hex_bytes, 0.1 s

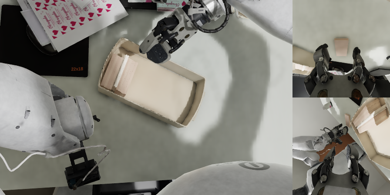R 141 691 232, -71 46 -54, 56 83 -3, 36. L -31 828 65, 0 100 0, -95 0 -32, 71. Camera 876, 19 96 18, 98 -20 0

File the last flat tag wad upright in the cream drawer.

800800800800800800B4080280786D800800800666
